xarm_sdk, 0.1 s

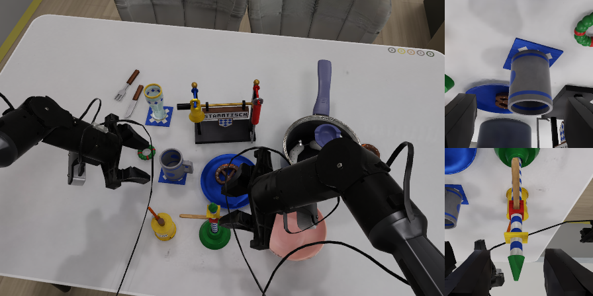R 302 -21 179, -4 65 -76, -100 -6 0, 37. L 402 171 96, 19 -55 -81, 95 32 0, 64. Camera 116 -37 698, 49 7 -87, 14 -99 0
right.set_servo_cartesian([302.3, -21.3, 178.7, -179.8, 40.4, -86.5])
right.set_gripper_position(387)
left.set_servo_cartesian([401.7, 171.1, 96.3, -179.8, 35.5, 109.0])
left.set_gripper_position(676)

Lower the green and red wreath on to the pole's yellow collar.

right.set_servo_cartesian([302.1, -21.5, 178.4, -179.8, 40.4, -86.5])
right.set_gripper_position(389)
left.set_servo_cartesian([426.0, 189.8, 81.6, -180.1, 37.8, 112.6])
left.set_gripper_position(681)
